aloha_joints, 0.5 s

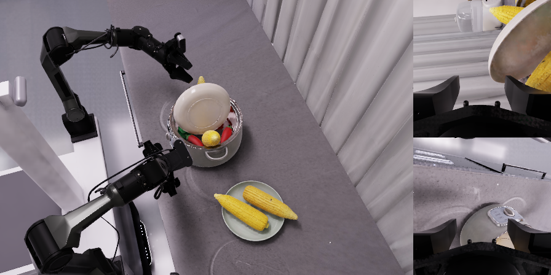R joints 21 77 -70 27 68 5, 250 -107 168, 18 49 -85, -19 87 46, 82. L joints 7 94 -67 -95 66 25, 403 149 252, 51 -86 -7, 3 10 -99, 63. Camera 216 -600 1073, 17 51 -84, 95 -32 0
[0.131, 1.634, -1.162, -1.657, 1.159, 0.441, 0.73, 0.358, 1.349, -1.214, 0.476, 1.183, 0.092, 0.96]

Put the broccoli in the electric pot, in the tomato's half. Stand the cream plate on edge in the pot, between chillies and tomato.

[0.223, 1.534, -1.090, -1.526, 1.157, 0.353, 1.00, 0.358, 1.349, -1.214, 0.476, 1.183, 0.092, 0.95]
